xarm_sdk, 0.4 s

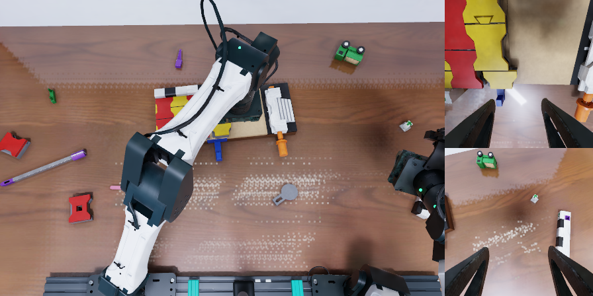R 248 -335 203, 67 -22 -71, -31 -95 0, 62. L 389 19 112, 7 7 -100, 11 -99 -6, 51. Camera 54 30 794, 35 2 -93, 0 -100 -2
right.set_servo_cartesian([248.0, -335.1, 203.2, 179.8, -44.8, -18.2])
right.set_gripper_position(583)
left.set_servo_cartesian([389.4, 18.8, 112.3, -176.3, -4.4, 5.8])
left.set_gripper_position(479)

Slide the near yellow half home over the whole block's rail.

right.set_servo_cartesian([246.9, -337.2, 204.0, 179.7, -45.5, -19.1])
right.set_gripper_position(579)
left.set_servo_cartesian([397.0, -11.7, 84.1, -179.8, 0.0, 5.7])
left.set_gripper_position(473)
